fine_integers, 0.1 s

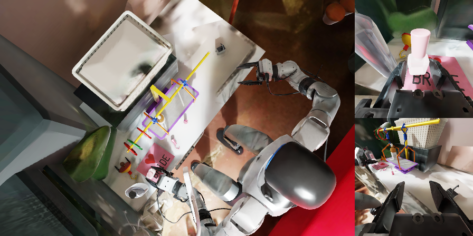R 252 -242 127, 73 66 -18, 67 -74 -2, 50. L 285 250 33, 94 21 -28, 21 -98 -1, 42. Camera 246 141 1170, 8 -11 -99, -78 -63 0
25245,-24214,12651,-19744,-7421,-16339,4963,28463,24954,3327,-24008,-2488,-17887,4224

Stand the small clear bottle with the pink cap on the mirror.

25245,-24196,12650,-19728,-7418,-16339,5026,28473,24930,3328,-24020,-2478,-17897,0
